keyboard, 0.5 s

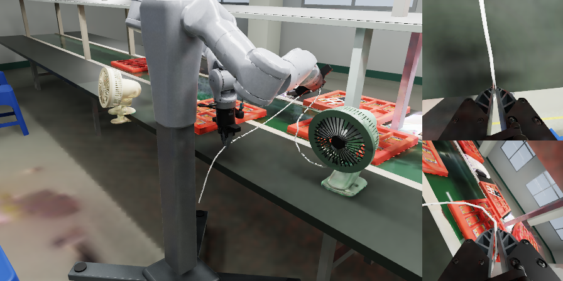R 404 327 1262, 54 43 72, 70 -71 -10, 2. L 51 523 1157, 2 100 0, 55 -1 -84, 4. Camera 577, 0 40 92, 100 0 0

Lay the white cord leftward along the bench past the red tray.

R> x2 L> d3 r78 w81 i2 e13 l7 x4
